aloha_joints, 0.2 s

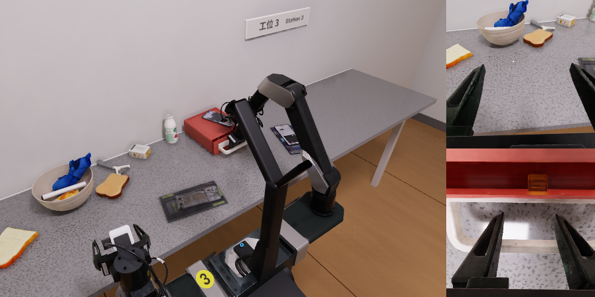R joints 8 119 -69 12 -1 4, 416 -278 33, 35 2 -94, 6 -100 0, 51. L joints 0 0 -1 0 -4 3, 127 318 187, 99 -7 -9, -7 -100 -5, 95. Camera -393 373 800, 65 -47 -60, -59 -81 0
[0.005, 0.009, -0.015, -0.001, -0.073, 0.058, 1.00, 0.133, 2.083, -1.198, 0.210, -0.025, 0.071, 0.53]

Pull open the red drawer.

[0.005, 0.009, -0.015, -0.001, -0.073, 0.058, 1.00, 0.141, 1.959, -0.981, 0.131, -0.031, 0.077, 0.53]
